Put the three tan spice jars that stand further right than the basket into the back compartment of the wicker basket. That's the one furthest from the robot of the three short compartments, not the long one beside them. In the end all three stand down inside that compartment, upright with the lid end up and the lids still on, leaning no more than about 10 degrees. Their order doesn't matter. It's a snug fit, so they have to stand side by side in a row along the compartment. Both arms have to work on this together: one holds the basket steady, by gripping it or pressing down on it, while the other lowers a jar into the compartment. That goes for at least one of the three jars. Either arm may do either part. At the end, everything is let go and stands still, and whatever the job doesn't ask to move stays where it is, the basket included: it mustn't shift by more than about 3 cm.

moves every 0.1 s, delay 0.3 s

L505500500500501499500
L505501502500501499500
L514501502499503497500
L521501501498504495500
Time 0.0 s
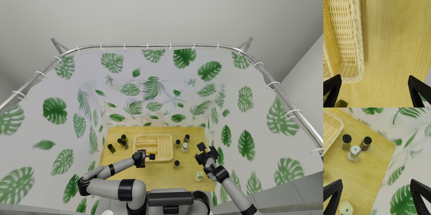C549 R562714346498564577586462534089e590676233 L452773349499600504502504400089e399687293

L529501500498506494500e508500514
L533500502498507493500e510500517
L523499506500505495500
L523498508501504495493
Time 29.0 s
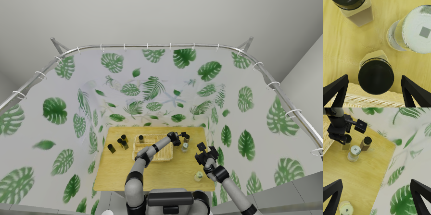C549 R562714346498564577586462534089e590676233 L530791399533594507520500402070e460720334

L501500501500500500460
L501499501500500500460
L500499501500500500460
L500495501
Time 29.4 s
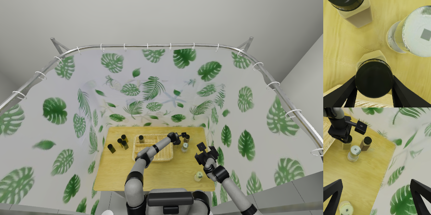C549 R562714346498564577586462534089e590676233 L530791399533594507520500402044e460721333

L500491501
L500483500
L501475500
L503464501
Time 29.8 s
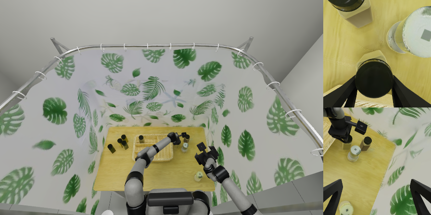C549 R562714346498564577586462534089e590676233 L530791399533594507520500402044e460720334

L502459501
L500454501
L497451502
L484456505500503499490
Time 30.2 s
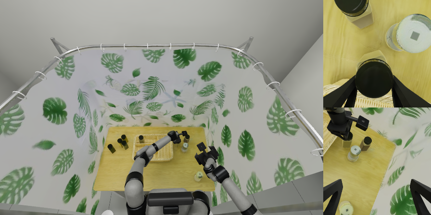C549 R562714346498564577586462534089e590676233 L530780399533594507520500402044e458716335

L472461508500504499490
L462478510500503499490
L461489510500504499490
L463495507500505499490
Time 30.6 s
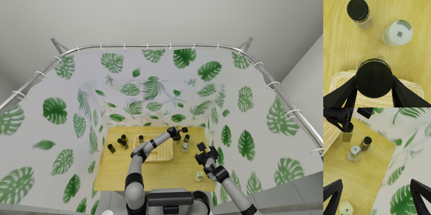C549 R562714346498564577586462534089e590676233 L525765399533594505517500401044e452709335

L464496506500505499490
L465497506500505499490
L464497506499504499490
L464497507500504499490
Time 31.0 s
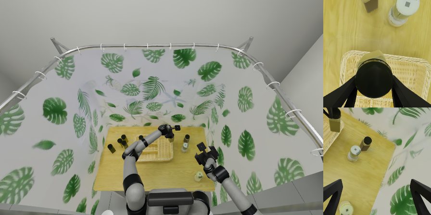C549 R562714346498564577586462534089e590676233 L509764402533594504511500401044e440705333

L464496507500505499490
L465497507500505499490
L464498507500504500490
L462498508500504500490
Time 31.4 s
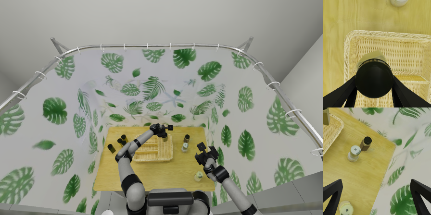C549 R562714346498564577586462534089e590676233 L495765403534594501504500400044e431703330

L460499508500504500490
L460499508500504500490
L464499507499504499490
L470499506499503499490
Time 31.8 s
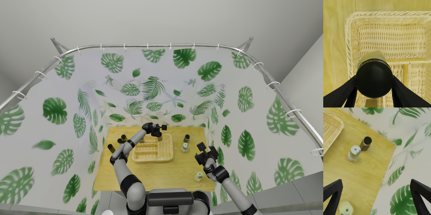C549 R562714346498564577586462534089e590676233 L481765406534594500497501400044e425702327

L476498505500503500490
L482498503
L485497503500502499490
L487496503
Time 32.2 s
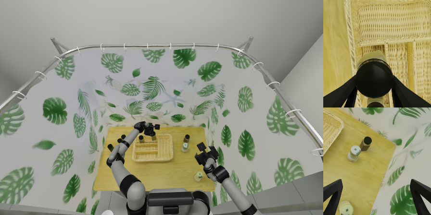C549 R562714346498564577586462534089e590676233 L469766407534594497492500400044e422702325

L487496503500501500490
L490496503
L493496502
L494496502500502499490
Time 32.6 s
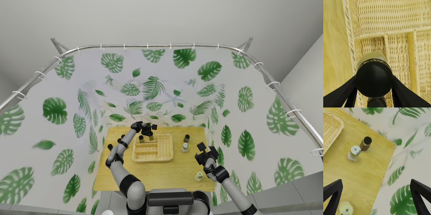C549 R562714346498564577586462534089e590676233 L464767408534594496491500400043e421702324

L494496502
L493496503
L495496502
L497495501
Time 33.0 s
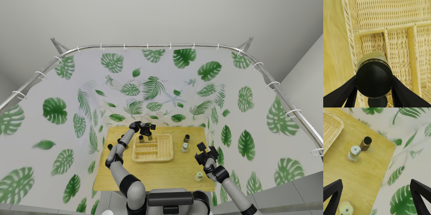C549 R562714346498564577586462534089e590676233 L461767409534594496489500401043e421702324

L499495501
L499495501
L499495501
L500495501
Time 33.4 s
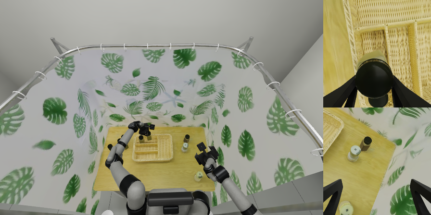C549 R562714346498564577586462534089e590676233 L460768409535594496489500401043e421702324

L500495501
L500496501
L500497501
L500497501
L500497501
L499497501
L500497501
L500498501
hold
hold
L499498501
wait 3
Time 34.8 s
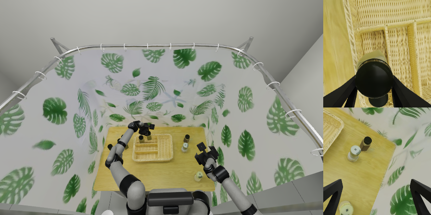C549 R562714346498564577586462534089e590676233 L460767409535594495489499401043e420702324

L498502500
L496505501
L493513501
L491519501
L493530499
L498534499
L503524499
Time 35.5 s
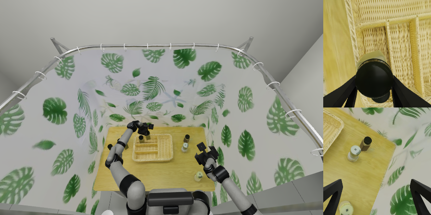C549 R562714346498564577586462534089e590676233 L456769410534594496489500401043e421704324

L505518500
L503516502
L504517502
L503515501
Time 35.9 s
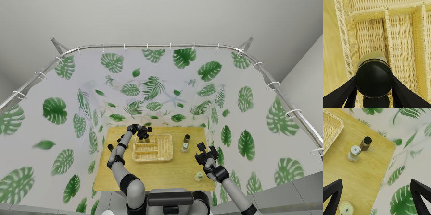C549 R562714346498564577586462534089e590676233 L455780409534594495489498401043e422708324

L502514500
L503511500
L503509500
L503507502
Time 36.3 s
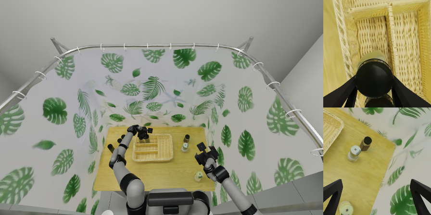C549 R562714346498564577586462534089e590676233 L455785409534594495489499401043e424710325

L502507502
L503508501
L503508500
L503505500
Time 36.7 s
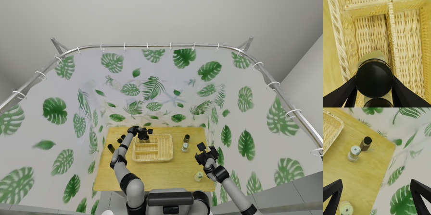C549 R562714346498564577586462534089e590676233 L455787409534594495489499401043e424712325

L502504500
L502504500
L502504500
L502504500
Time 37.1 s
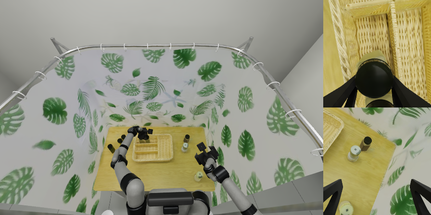C549 R562714346498564577586462534089e590676233 L455788410534594496489499401043e425712326

L502503500
L502503500
L502504500
L502504500
L502504500
L502504499
L501503499
L501504499
L502504499
L502504499
L502504499
L501504499
L501504499
L501505499
L502504499
L502504499
L502504499
L501504499
L501504499
L502504499
R496500498499499499500 L502504499501500500519
R492500497499498497500 L502504499501500500519
R484499494498495494500 L500500499500500500518
R478498492498493492500 L499497498499500500505
R470497490497491490500 L496488499499500500505
R466498488496491488500 L494483499
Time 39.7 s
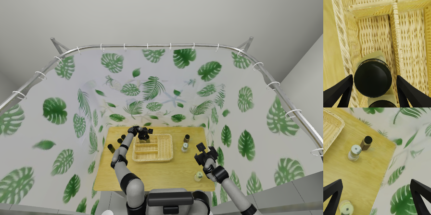C549 R559714345499565576584460536089e590675234 L455787410534594497489501401061e425712325

R475498492497493492500 L494486499
R476500492497493492500 L493485497500500501506
R471500489496491489500 L492482493499500500505
R474498491497492490500 L492484494
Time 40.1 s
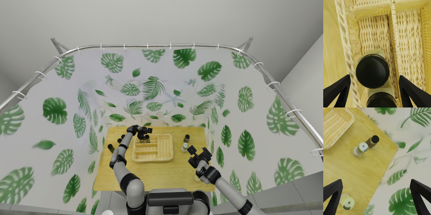C549 R547713341499568573573450547089e590669239 L453782411535594497489501401065e423710325

R474500490496492490500 L490489485499498502500
R470499489496491488500 L492495473499498502500
R475497492498492489500 L492499476
R479499495498494491500 L488503475500496502492
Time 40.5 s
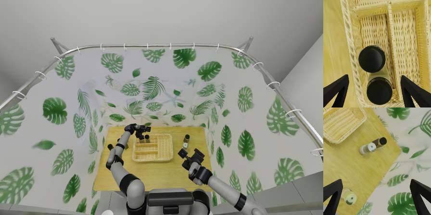C549 R537713336499572569562446557089e588661245 L451776408534594497489500401069e418706321

R478501495497494492500 L492507467500496502492
R485500498499496495500 L495507475499498501495
R495499501e492494499 L495504492
R500498502 L496503499
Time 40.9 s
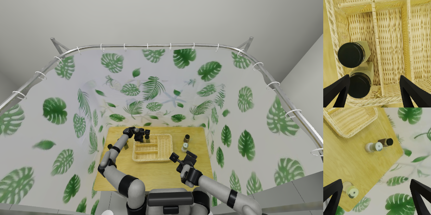C549 R527714332503576565547442566089e581651248 L450776396532595498492501400061e411702315

hold
hold
hold
hold
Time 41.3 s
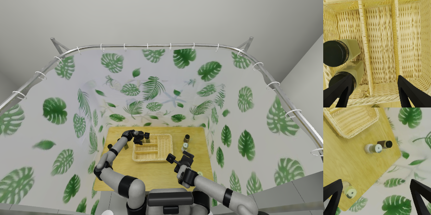C549 R526713332503574567546440565089e577648249 L448776394532595498492500400061e408700312

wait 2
R499503503498500501500 L500502496
R498505507497499503500 L499502492
R495509514495499505500 L497504483500499501500
R494513519492499507500e491488520 L496507475499498502500
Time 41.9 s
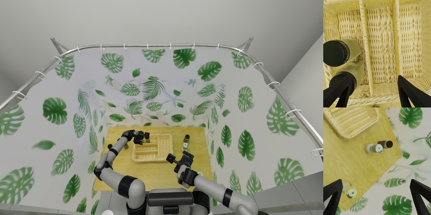C549 R525713333502575566546440566089e577647250 L448776394532595498493501400061e408700311

R493518525491499509500e489486528 L494508469499498502493
R493519528491499509500 L492507467499497502493
R496516519493499506500 L493505475499498502500
R499517519493501506500 L493505475500498502495
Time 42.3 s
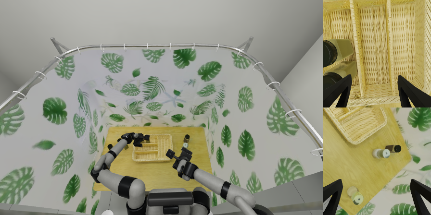C549 R522717340493581558552453572089e575644257 L448778386531595499495501400058e405697307

R500520525493502508500 L494506469500497502495
R501522530493503508500 L494509462499498502500
R505525526494504506500 L491506469500497503500
R509525525495506506500 L493505472500497502500
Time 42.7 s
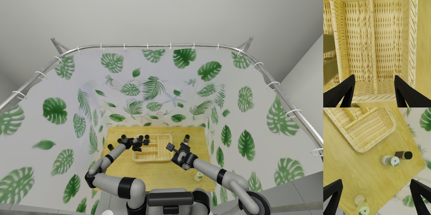C549 R520723350484585550557466575089e573642268 L447780375529596500498500400050e401693300

R512526525495507506500 L495505472
R508518516497504503500 L496504482499499501500
R509518515498505502494 L497502492
R513520519499507503494 L500500498
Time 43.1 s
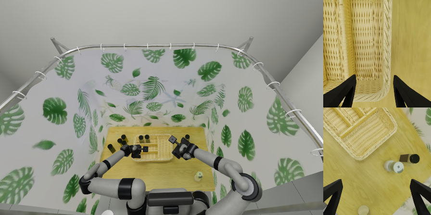C549 R523732362480586547565476572089e572643281 L445783363527596501501500400050e399689294

R518524525499510503500 L501500498
R513518514498507502500 L501501498
R511518514498506502500 L502501498
R514520520499508503500 L502501498
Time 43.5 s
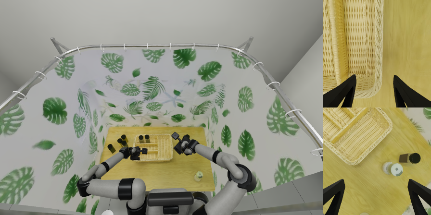C549 R528739370480586547573481566083e573646290 L444783361526597500503500400050e398688292

R518523526499510503500 L501501498
R510517515499506502500 L501501498
R510516515499506502495e505514516 L502501498
R512518521499508502495 L502501498
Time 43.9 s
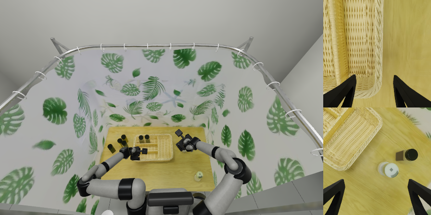C549 R534746378482587547580485558083e573650297 L444783361526597500503500400050e398688292

R517521527499510503500 L501500498
R510517515499506502500 L501501498
R507515516500506503500 L502501498
R510518521500508503500 L502501498
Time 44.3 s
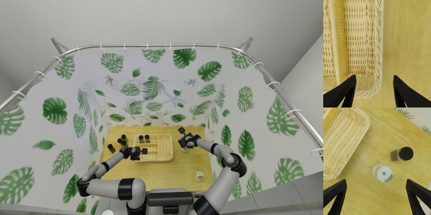C549 R540753386485587547586488549078e574656305 L444783361526597500503500400050e398688292

R516521527500509503500 L501501498
R510518515499506502500 L501501498
R508516516499506503495 L501501498
R509517520499507504495 L501500498
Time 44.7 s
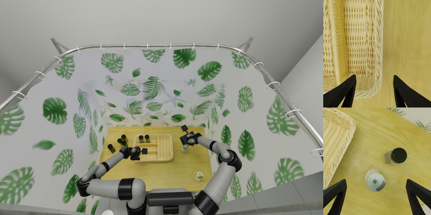C549 R546760395487586549591491539078e574662311 L444783361526597500503500400050e398688292

R512518523499508504500
R509519514498506503500
R504515512499504502500e493512512
R502511511499504502500e493509510
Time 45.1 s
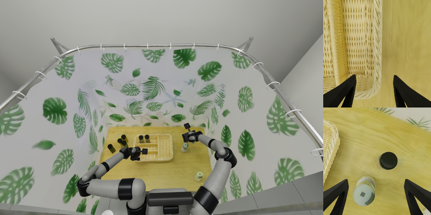C549 R551766403489586550595495530073e573668317 L444783361526597500502499400050e398688292

R502509509499503502500
R504510505499503502500
R502507504
R499505505500502501500
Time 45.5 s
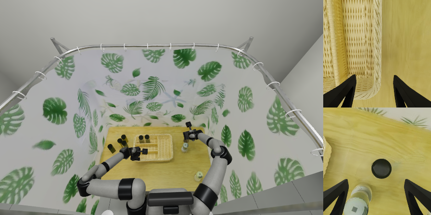C549 R554770408490586550597497524073e571672321 L444783361526597500502499400050e398688292

R499504505
R500504504499501501500
R501504504499502501500
R500504504
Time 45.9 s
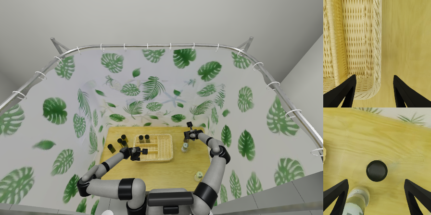C549 R555772409491586550598498522073e570675322 L444783361526597500502499400050e398688292

R498504501
R498503500
R498501500
R498501499
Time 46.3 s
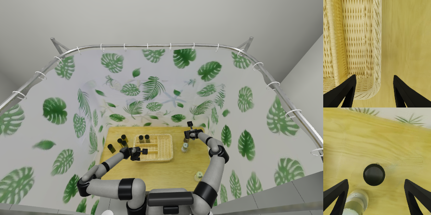C549 R556773411491586550598498520073e570676323 L444783361526597500502499400050e398688292

R497501499
R497501500
R498501499
R498501499
R498501499
R498501500
R498501499
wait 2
R498504500 L500504500
R498507500 L500507499
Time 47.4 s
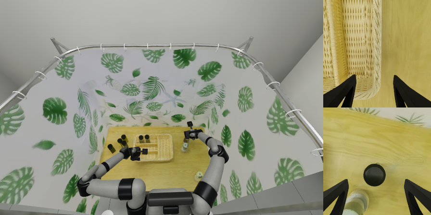C549 R556773411491586550598499520073e569677324 L444783361526597500502499400050e398688292

R499513501 L499512499
R499517502 L499518498
R497523503 L498525497
R496527503 L497528497
R496527503 L499528498
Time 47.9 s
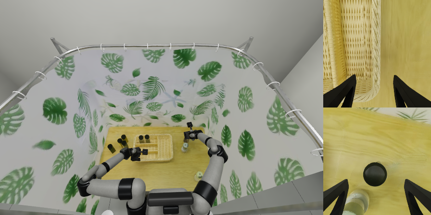C549 R556778411491587549598499519073e569680325 L445786360526597500503499400049e399690292

R497525503 L500526500
R497518503 L500519501
R497513502 L500514501
R498505502501500501460 L500507502501500500460
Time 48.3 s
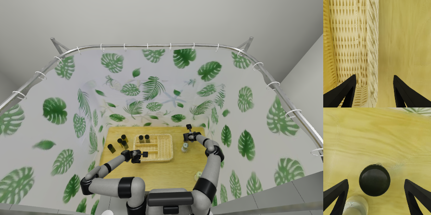C549 R556788412491587548598499519073e567686327 L444797359526597500503499400049e399695294

R498501502501500501460 L499503502501500500460
R499499502501500500460 L498500503501500500465
R500502499500500500460 L498500502501499501485
R500502499500500500460 L498500502501499501488
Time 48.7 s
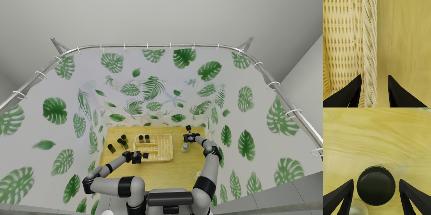C549 R555791413490586549598500519044e566689329 L444800359526596500503499400015e399698295

R500502499500500500460 L498500502501500500488
L497501502501500500488
R500497499 L498501502
R500493499 L499500502
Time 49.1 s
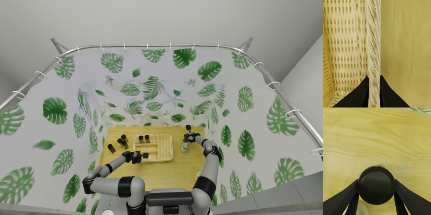C549 R555791413490586549598500519043e567688328 L444800359526596500503499400013e399698295

R500483500 L499500502
R499476500 L499500503
R502464504501499499490 L499501502
R501460504 L498501502
R491460503501497499490 L498500502
R485463502501495499490 L499500502
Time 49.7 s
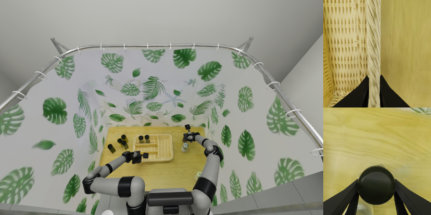C549 R553784412489587548598501521043e567684327 L444800359526596500503499400013e399698295

R488474502501496499490 L499501502
R483481501501494500490 L498501502
R474484500500491500490 L498500502
R467484500500490500490 L498500502
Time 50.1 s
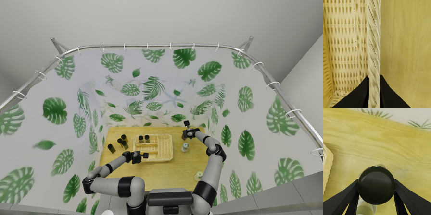C549 R548771413487586549596500526043e567676325 L444800359526596500503499400013e399698295

R466488502501489499490 L499500502
R460494501500488500490 L499500502
R458497500500487500490 L498501502
R472495502501491500490 L498501502
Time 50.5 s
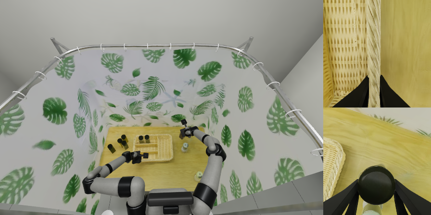C549 R539767412482587547593500536043e564673325 L444800359526596500503499400013e399698295

R473494503501492500490 L499500502
R467495503501490500490 L499500502
R462495502501488500490 L499500502
R470495502501492500490 L499501502
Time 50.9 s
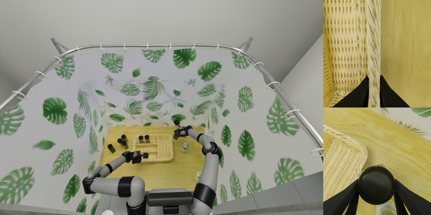C549 R526767411475587543587501549043e559673327 L444800359526596500503499400013e399698295

R473495503501492500490 L498501502
R469495504501490499490 L498500502
R463495504501489500490 L498500502
R472496502501492500490 L499501502
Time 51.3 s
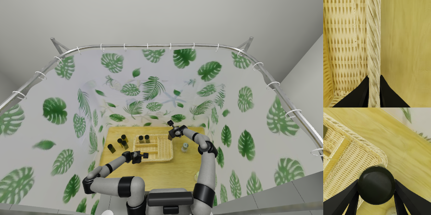C549 R513768410469587538579502561043e554674329 L444800359526596500503499400013e399698295

R470498500501491500490 L499500502
R469499502501490500490 L498500502
R463498502501489500490 L498501502
R472497501500492500490 L499500502
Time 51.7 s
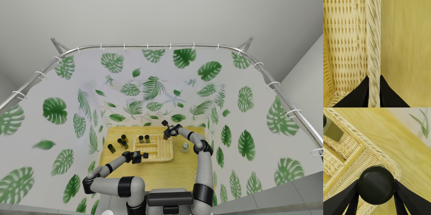C549 R501767410464587535571501571043e548675331 L444800359526596500503499400013e399698295

R469498499500491501490 L498500502
R470498502501491500490e485507504 L498500502
R469498502501491500490 L499500502
R473499500500492500490 L499500502
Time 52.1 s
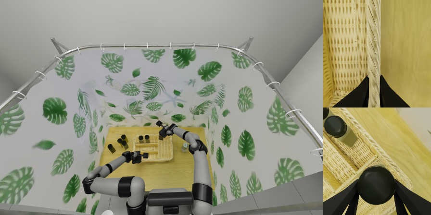C549 R489767410460587530561501579043e542676332 L444800359526596500503499400013e399698295

R477500499500493500490 L498501502
R482498501500495500490 L499500502
R486498502500496500490
R487498501500496500490
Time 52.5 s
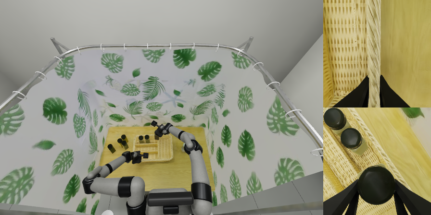C549 R480767410457587526552501585043e536679333 L444800359526596500503499400013e399698295

R489498501501497500490
R491498501
R493497501501498500490
R494497502
